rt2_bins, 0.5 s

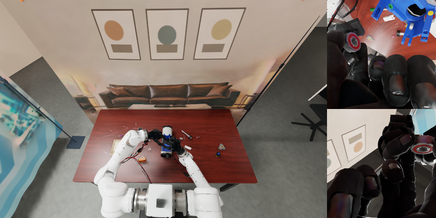R 389 6 298, 17 96 -24, -52 -12 -85, 22, tips -51 -137 167, -24 -165 159, -30 -151 102, -14 -149 95, -3 -130 70. L 390 6 295, -52 -60 -60, 82 -55 -15, 23, tips -24 139 200, -9 161 188, -1 133 118, 2 131 100, 14 126 83. Camera -71 -30 1282, 63 4 -77, 4 -100 -2

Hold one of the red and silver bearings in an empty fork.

0 128 128 128 128 128 128 152 124 132 128 124 123 131 128 128 128 128 128 128 128 128 128 128 128 128 128 128 128 214 128 128 128 128 128 128 128 128 128 128 128 128 128 128 128
